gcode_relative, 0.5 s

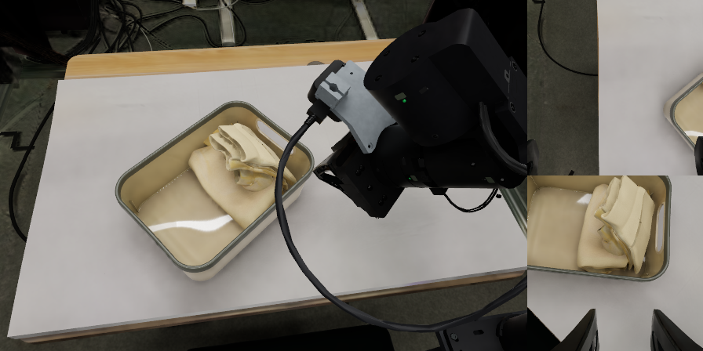R 201 -48 218, 50 37 -78, 69 -72 11, 35. L 273 351 321, 47 -1 -88, 0 -100 1, 98. Camera -20 80 565, 51 -12 -85, -14 -99 5

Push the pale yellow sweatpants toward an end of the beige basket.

T1 G91 G1 X-0.4 Y0.2 Z-1.6 A-0.1 B0.2 C-0.2 S35.7
